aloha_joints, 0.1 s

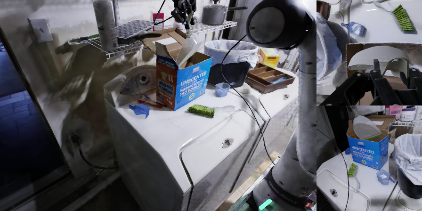R joints 17 22 -15 -55 -21 66 -7, 585 -56 432, -16 -41 -90, -9 91 -40, 34. Camera 11 535 570, 65 -48 -58, -59 -81 1
[0.289, 0.376, -0.257, -0.952, -0.367, 1.156, -0.120, 0.38]

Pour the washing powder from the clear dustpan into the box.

[0.266, 0.065, -0.255, -1.327, -0.314, 1.394, -0.106, 0.00]
